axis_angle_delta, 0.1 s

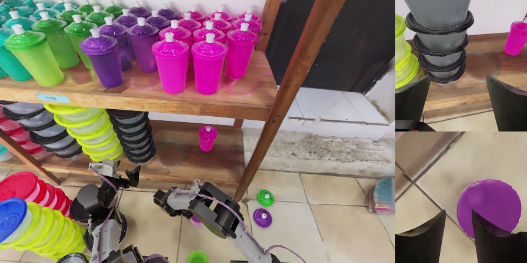R 259 44 -75, 46 -48 -75, -71 -71 2, 39. L 316 302 199, 98 -21 3, -21 -98 2, 87. Camera -55 33 849, 66 0 -75, 4 -100 3

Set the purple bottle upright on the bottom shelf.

right position: 0.6 -0.9 -0.9; rotation: -0.84 0.18 0.51 1.8; gripper: 3.8
left position: 0.0 0.0 0.0; gripper: 8.7
